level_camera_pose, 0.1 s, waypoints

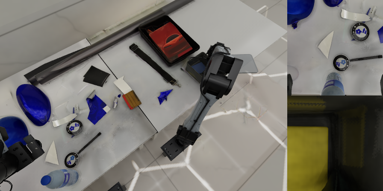R 407 786 459, 37 92 -16, 57 -36 -74, 0. L -378 510 43, -28 89 36, 79 0 61, 98. Camera 810, 0 90 43, 100 0 0
R602697365537592484557464426000 L405628261472589536579500561098

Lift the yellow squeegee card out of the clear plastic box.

R602698365536592483556464425000
